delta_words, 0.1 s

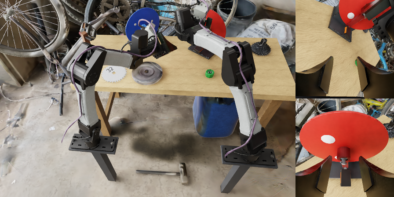R 238 629 928, 68 16 71, 72 3 -69, 59. L 70 680 846, 74 18 64, 55 -71 -44, 52. Camera 1332, -5 78 62, 100 6 0

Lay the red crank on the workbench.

R right 8 down 21 away 18 tipnear 2 tipright 1 L right 0 open 1
